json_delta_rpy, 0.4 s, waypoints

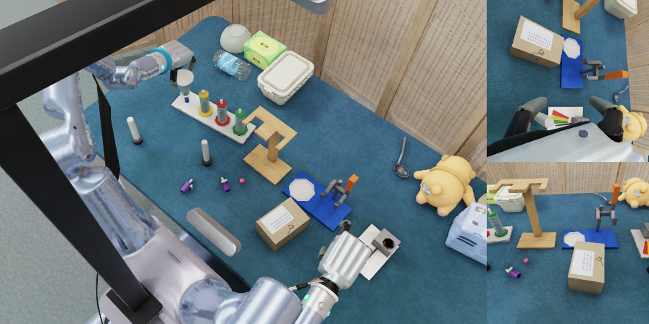R 317 -200 194, 48 45 -75, 84 0 54, 59, tips 4 60 133, 5 139 141, -7 87 84, -25 86 81, -44 91 80. L 457 463 127, -1 -2 -100, 98 19 -2, 64, tips -1 53 138, 0 137 146, 11 83 87, 29 84 82, 48 90 80. Camera -112 -302 1196, 38 34 -86, 67 -74 0

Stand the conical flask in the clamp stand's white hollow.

{"right": {"position": {"x": 9.6, "y": 56.9, "z": -5.0}, "rotation": {"roll": 2.7, "pitch": -5.7, "yaw": 2.8}, "grip": 0.56}, "left": {"position": {"x": -16.5, "y": -21.9, "z": 32.8}, "rotation": {"roll": -9.2, "pitch": -0.7, "yaw": 2.5}, "grip": 0.18, "thumb": {"thumb_x": 0.0, "thumb_y": -0.1, "thumb_z": 0.0}, "index": {"index_x": 0.1, "index_y": -0.7, "index_z": 0.0}}}
